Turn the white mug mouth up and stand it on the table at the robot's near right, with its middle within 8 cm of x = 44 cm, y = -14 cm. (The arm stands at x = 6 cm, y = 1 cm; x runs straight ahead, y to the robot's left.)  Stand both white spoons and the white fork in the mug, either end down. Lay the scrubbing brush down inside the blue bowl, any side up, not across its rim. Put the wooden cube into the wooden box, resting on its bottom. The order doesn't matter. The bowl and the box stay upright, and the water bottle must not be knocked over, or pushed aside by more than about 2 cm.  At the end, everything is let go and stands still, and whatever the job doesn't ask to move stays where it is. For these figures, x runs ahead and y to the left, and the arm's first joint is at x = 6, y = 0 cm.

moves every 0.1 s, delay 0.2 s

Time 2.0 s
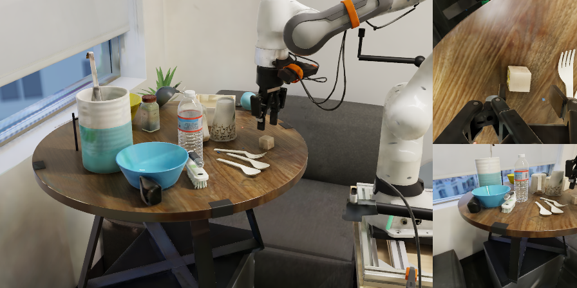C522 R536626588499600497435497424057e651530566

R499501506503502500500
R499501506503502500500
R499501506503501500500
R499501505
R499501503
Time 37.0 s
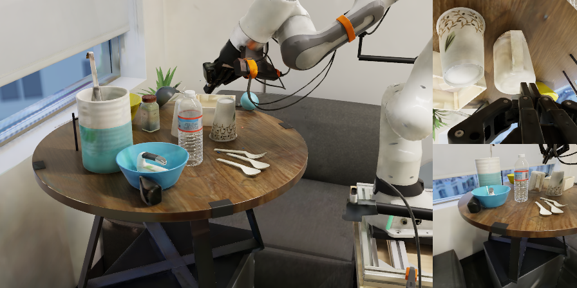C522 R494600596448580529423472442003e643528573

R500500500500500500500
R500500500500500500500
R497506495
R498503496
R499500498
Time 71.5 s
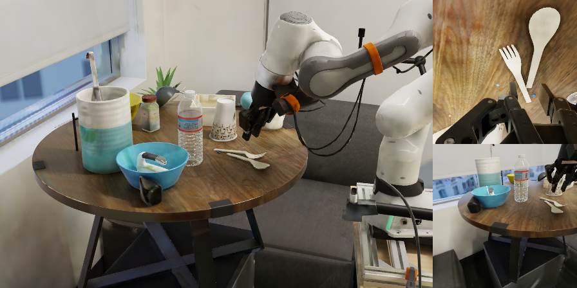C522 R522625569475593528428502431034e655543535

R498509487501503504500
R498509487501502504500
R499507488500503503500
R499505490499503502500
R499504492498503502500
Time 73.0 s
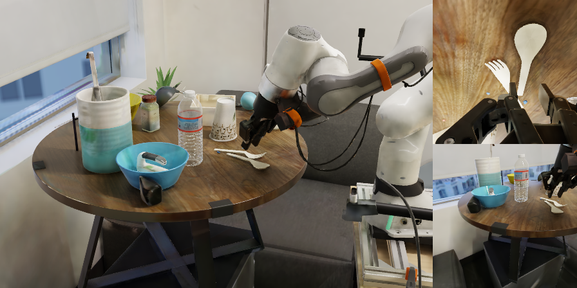C522 R521629564471590532427500432034e657545532

R498514500500500500492
R499513500500500499495
R499516501
R498517500
R497517499499499499500
R497514499
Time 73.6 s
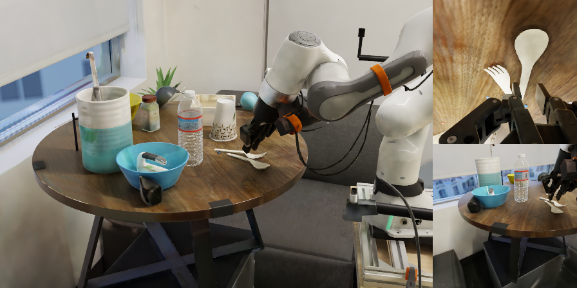C522 R521632564471590533427501432026e656545532

R497513499
R497512499
R498513499
R498514499
R498513499
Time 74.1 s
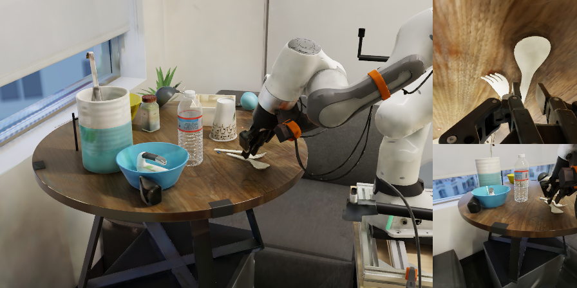C522 R521636564470590533427501432026e654544532

R498511499
R498508499
R498506499
R498504499
R498504499
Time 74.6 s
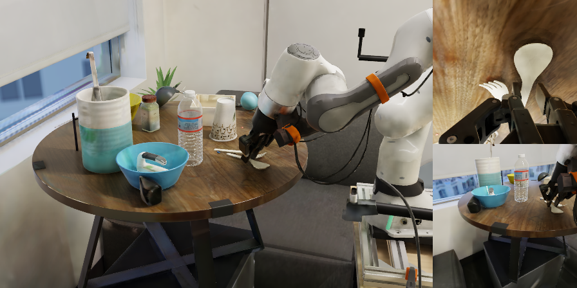C522 R521638564470590533427501432026e653543532

R499503500
R499502499
R499501499
hold
hold
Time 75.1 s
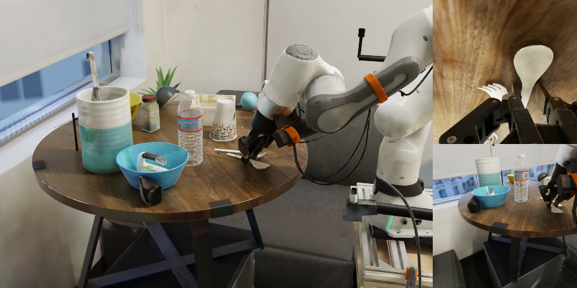C522 R521639564471590532427500432026e652542532

hold
hold
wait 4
R501500501500499500473
R501499501500499500473
R501499501500499500476
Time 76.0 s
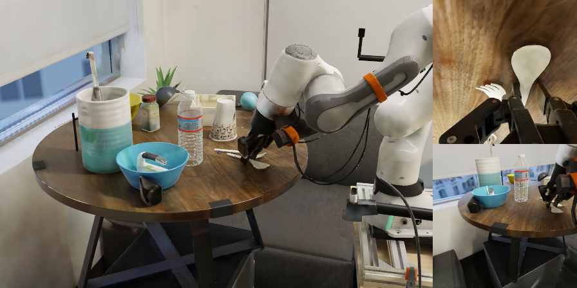C522 R520639563471590531427500431025e651542532

R501499501500499500486
R501499501500499500487
R501499501500499500487
R500485498
R500472496499499499490
R505455505494499493490
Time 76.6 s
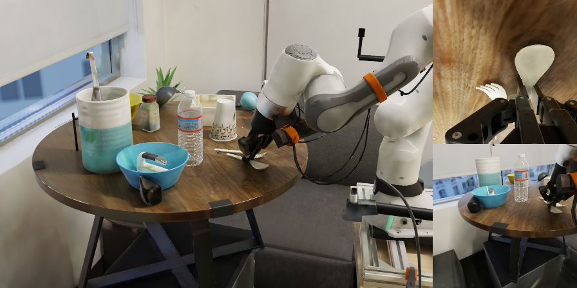C522 R520639563471590531427500431013e651542533

R510443516490498487490
R514439527486498483490
R516441534483497481490
R516446536482497479490
R514449537481497478490
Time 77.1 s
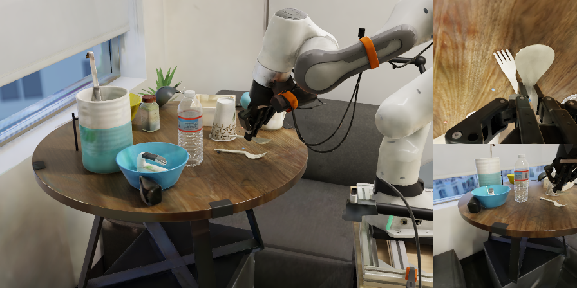C522 R523622569480596520428500431013e652540537

R512452538481497477490
R511453539480497477490
R511457542480497477490
R511459543480497477490
R510466543482497478490
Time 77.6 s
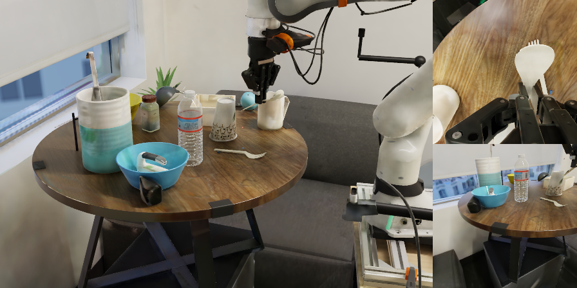C522 R530603584504600496430500429013e642532548

R510471543483497479490
R507478535486497482490
R508483536487497483490
R510486537487496483490
R511488535488497485490
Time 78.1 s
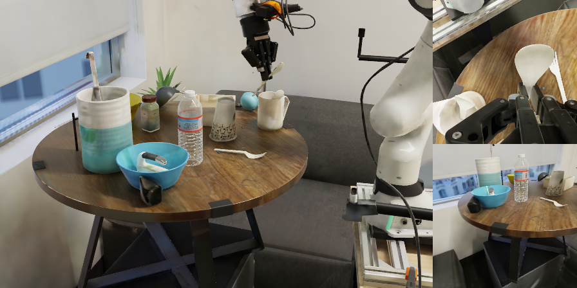C522 R536593599527593474431500428013e624526566

R511491539488497485490
R513493542488497484490
R512494541488497484490
R510503541488497485490
R507511540489497486490
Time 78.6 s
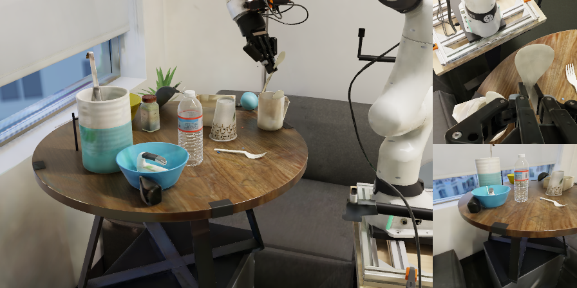C522 R541592613543581461433500426013e611527582

R505514536490497488490
R501523527493498491490
R497527518496498494490
R496527511499498496490
R496518507501498498490
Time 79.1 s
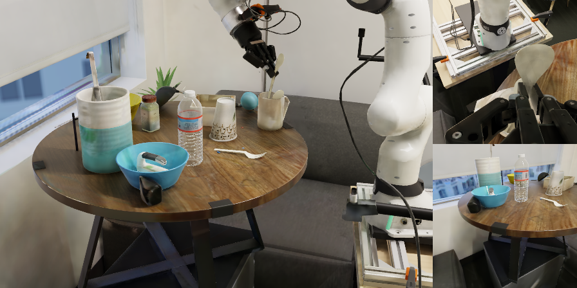C522 R544600626554568451434498425013e600532596

R496516506502498499490
R496514504503498499490
R497515504503498499490
R498514503503498499490
R498513501503498499490
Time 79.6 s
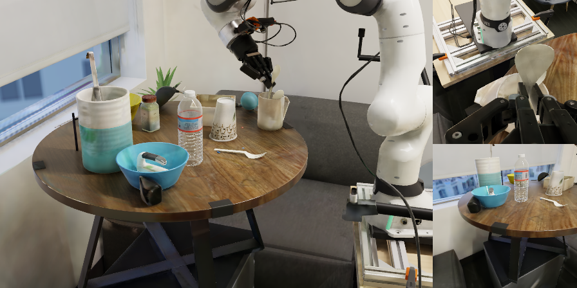C522 R542608629555566449433498425013e597535601

R499512501503498499490
R499510500503498499490
R500509500503498499490
R500509500503498499490
R500508500503498499490
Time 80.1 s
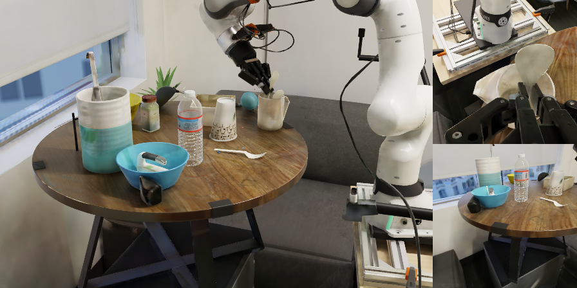C522 R541613630555566449433498425013e595536603

R500505500503497499490
R501502500503497499490
R501501499503498499490
R501500499503498500490
R501500499503498500490
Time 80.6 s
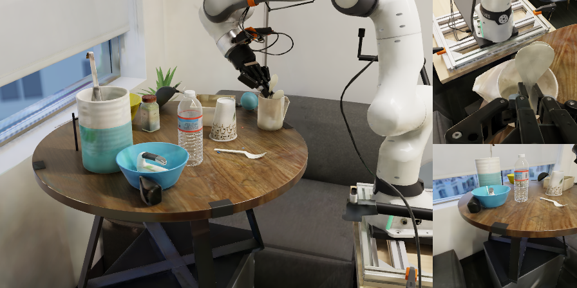C522 R541616630555566449434498425013e595537603

R501499499503498500490
R501499498
R502498498
R502498499
R502498500
R502498500
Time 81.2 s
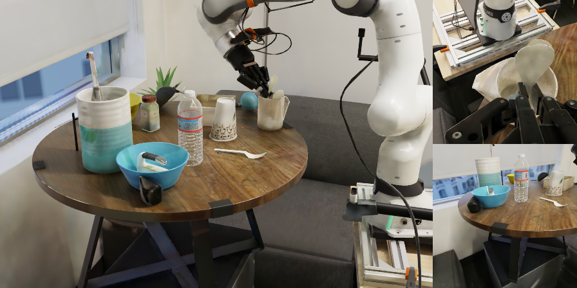C522 R541616630557567452435500424013e595537603

hold
hold
hold
hold
hold
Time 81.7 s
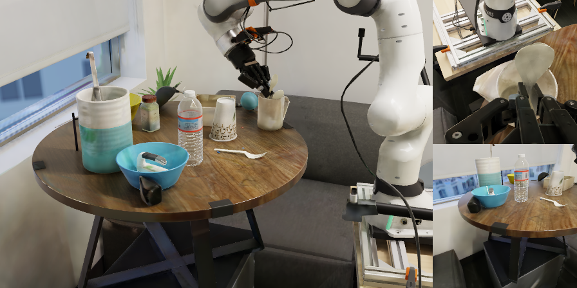C522 R541615630557567453435500424013e595536602

hold
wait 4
R499500500499500500521
R499500500499500500521
R499500500499500500520
R499500500499500500512
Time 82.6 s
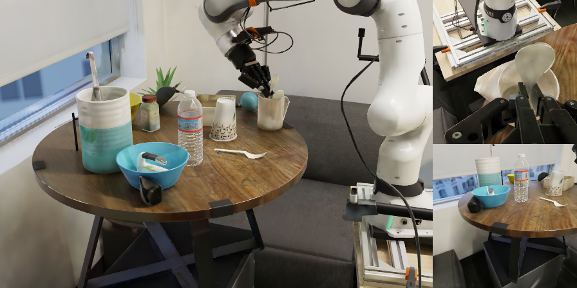C522 R542615630556567452435500424017e596536602

R492488503
R486476507500500501500
R480473495504498507500
R475474481508497513500
R476483463511495518500
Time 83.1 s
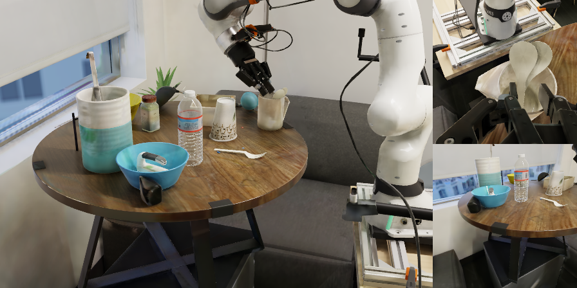C522 R540613631555569453435500424033e596536601

R479489452513495521500
R492494460510496515500
R498499459510497516500
R497505458511497518500
R494511454512496522500
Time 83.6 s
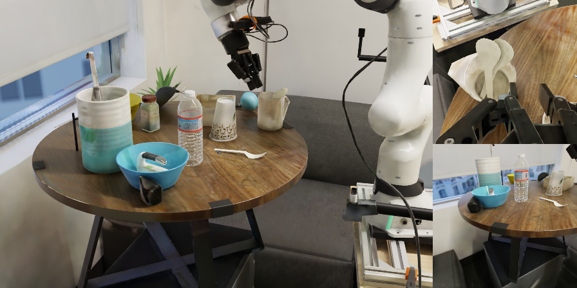C522 R530607622542584466440498420033e604530589

R494512451514495523500
R495514450514494524500
R497516451515494524500
R498520454515494524500
R498522456515494524500
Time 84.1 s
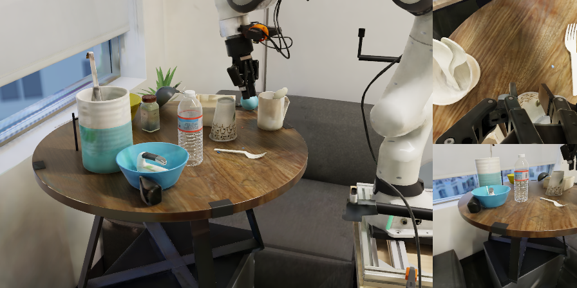C522 R524611606520596482445496416033e619526571

R498525458515494524500e562515455
R497526459515494524500e560518461
R497525462513495523500
R498522467512497520500
R499518473510498517500
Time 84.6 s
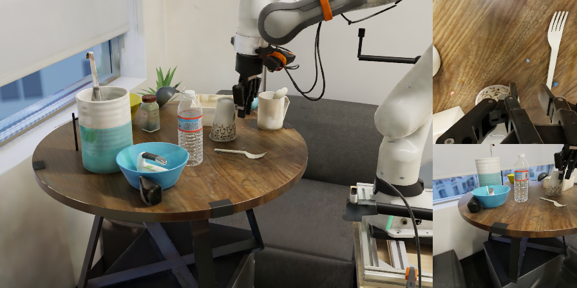C522 R519620589488599503455497411033e639529554

R501511482506500512500
R500509485505500510500
R498507486504500509500
R496507485503500508500
R497507484502500507500
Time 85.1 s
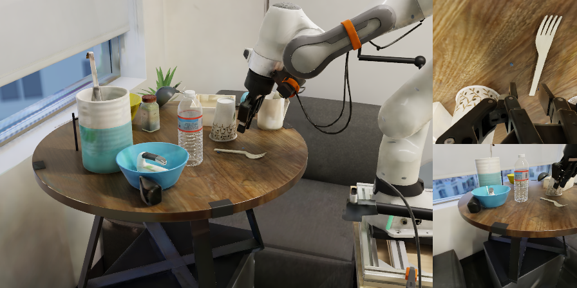C522 R518625583473595512459500409033e649533548

R497506485502500506500
R498505485502501506500
R498505485502501506500
R498505485502500506500
R499503488501500505500
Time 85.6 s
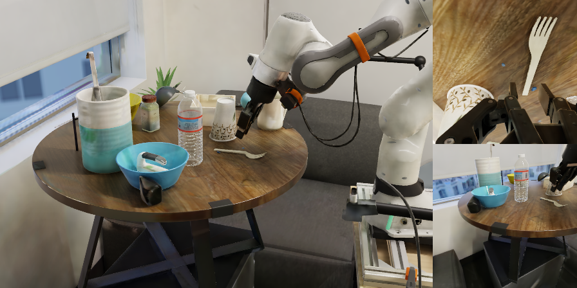C522 R517628580466593516460501408033e651535547

R500502491500501503500
R500500492
R499499493
R499499493
R499500493
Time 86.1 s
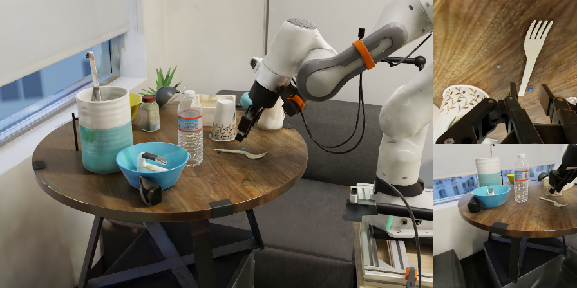C522 R517629578462591518461502408033e652535546

R499500494
R500500495
R500500497
hold
hold
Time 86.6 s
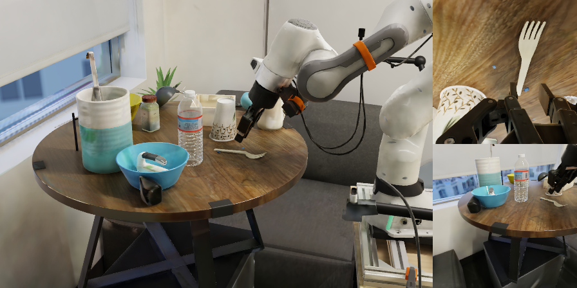C522 R516629576462591518460501409033e652536545

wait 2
R500507500
R500514500
R501519500
R500521499499501500500
R499519499
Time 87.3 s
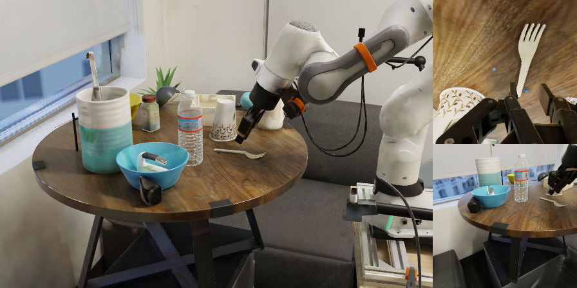C522 R517630576461590518459501409033e652536545

R497514499
R497512499
R496512498
R497513498
R497514499
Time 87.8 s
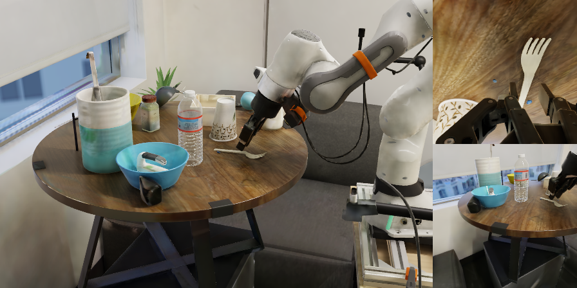C522 R517635576461590519458500409033e650535546

R497513499
R496510500
R496507500
R496505500
R496504500
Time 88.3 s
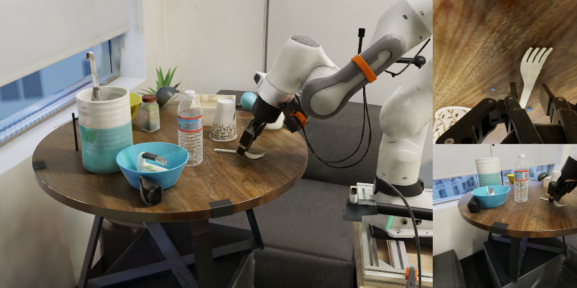C522 R518638576461590518459500409033e649534547

R496503500
R496503501
R496503501
R496502501
R496500500
R497499499
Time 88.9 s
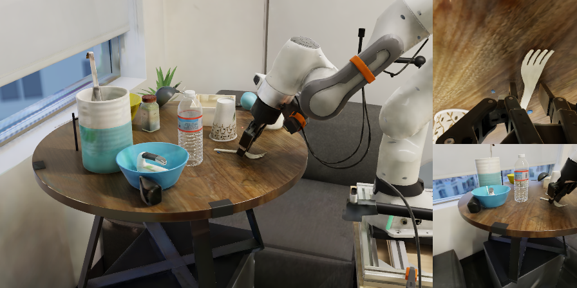C522 R517639576461590518458500409033e647533547

R498499499
hold
hold
hold
hold
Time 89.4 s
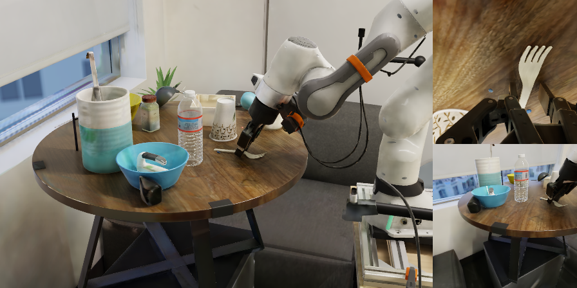C522 R516639576461591517458499409033e646533547

R501499501501500500466
R501499501501500500466
R501499501501500500469
R501498501501500500480
R501498501501500500488
R501498501501500500489
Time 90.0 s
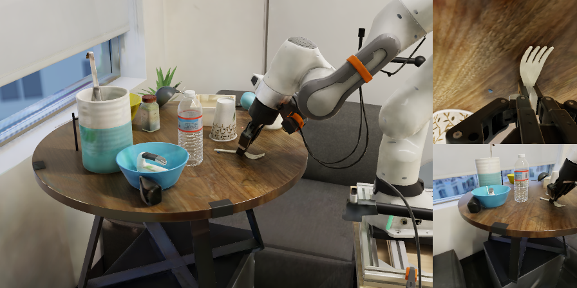C522 R516639576461591517458500409011e646533547

R501485501500500499489
R501471501
R506455504498500493490
R511443506495499487490
R521442514493498482490
R529447522491497478490
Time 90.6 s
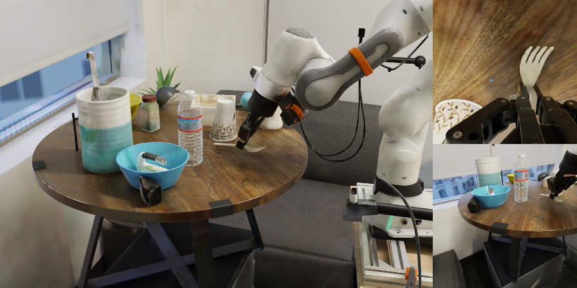C522 R517633576465592517457500410011e649534546

R536455529490497476490
R540462533490497475490
R539465534489497475490
R536467535488497475490
R531468537488497474490
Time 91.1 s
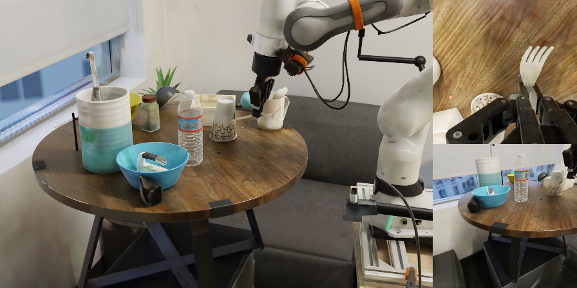C522 R531612586493600506458502409011e650534548

R527468540487496474490
R520469543487496473490
R515469547487497473490
R507469551487497473490
R502469554486497473490
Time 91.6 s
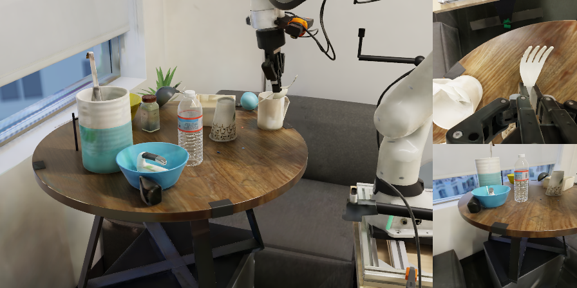C522 R544599600524597493460503408011e637529557

R497472553487497474490
R494475552487497476490
R492481543489497480490
R492487540489498479490
R494491539489497478490
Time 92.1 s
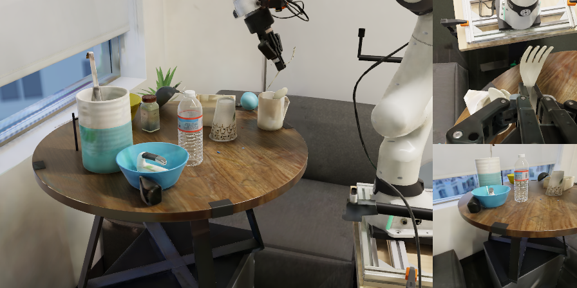C522 R547590616548586482462502407011e618526574

R492510530491497481490
R489528522492498485490
R490537513494498488490
R491541508496498491490
R491540505498498494490
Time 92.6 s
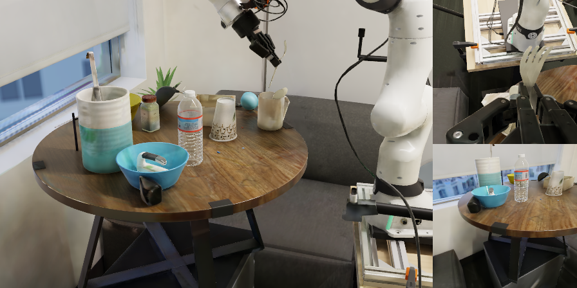C522 R546592626565572475464500407011e601531590

R490537504500498497490
R493528503502499498490
R495525502503499498490
R496523501503499498490
R496523501503499498490
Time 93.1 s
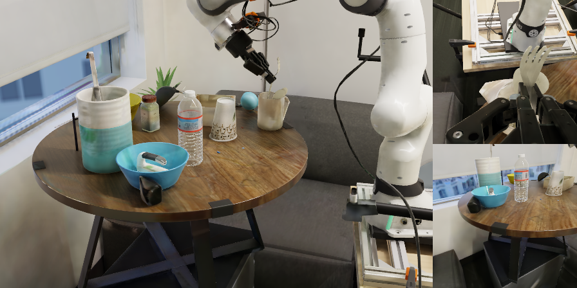C522 R543605629569567472464497407011e595534596

R496523500503499498490
R496521500503499498490
R497520500503500498490
R497518501503500498490
R498518501503500498490
